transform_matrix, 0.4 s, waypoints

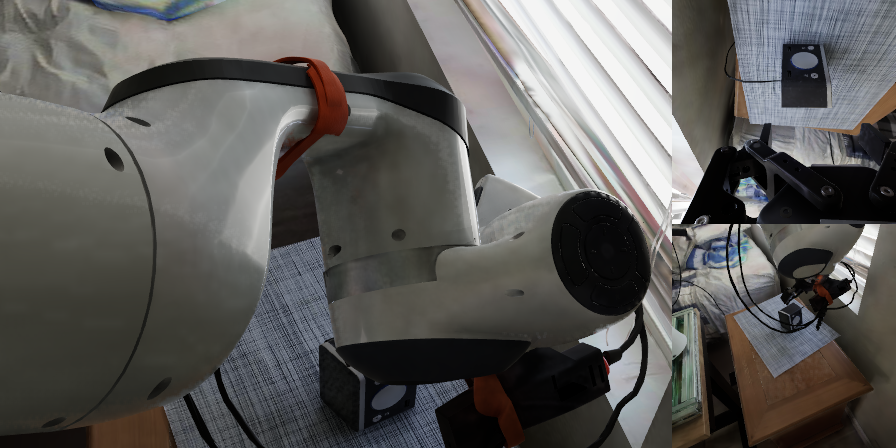R 482 -25 182, -12 58 -81, -98 -22 -1, 87. Camera 299 -505 788, 18 71 -69, 97 -25 0
matrix: 0.185 -0.975 -0.121 0.482 -0.787 -0.220 0.577 -0.025 -0.589 -0.011 -0.808 0.182; gripper: 0.087

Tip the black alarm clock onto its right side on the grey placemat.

matrix: 0.177 -0.976 -0.129 0.478 -0.790 -0.219 0.573 -0.028 -0.587 0.000 -0.809 0.182
